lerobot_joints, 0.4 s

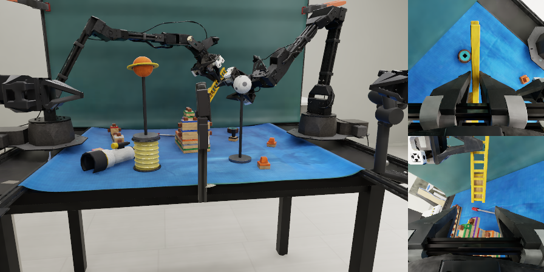R joints 13 -8 54 82 -64 3, 110 -133 202, 78 58 -23, 27 -64 -72, 55. L joints 21 30 -29 -1 46 -21, 223 -129 239, 23 -64 -73, -78 -57 25, 6. Camera -979 107 274, 96 -14 -22, -15 -99 0
{"right_j1.pos": 13.0, "right_j2.pos": -7.7, "right_j3.pos": 54.4, "right_j4.pos": 82.0, "right_j5.pos": -64.3, "right_j6.pos": 3.2, "right_grip.pos": 98, "left_j1.pos": 20.7, "left_j2.pos": 29.9, "left_j3.pos": -29.0, "left_j4.pos": -1.1, "left_j5.pos": 46.3, "left_j6.pos": -20.5, "left_grip.pos": 11}

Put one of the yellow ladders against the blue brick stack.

{"right_j1.pos": 8.7, "right_j2.pos": -5.7, "right_j3.pos": 53.3, "right_j4.pos": 78.3, "right_j5.pos": -61.6, "right_j6.pos": 5.0, "right_grip.pos": 100, "left_j1.pos": 20.7, "left_j2.pos": 29.9, "left_j3.pos": -29.0, "left_j4.pos": -1.1, "left_j5.pos": 46.3, "left_j6.pos": -20.5, "left_grip.pos": 0}
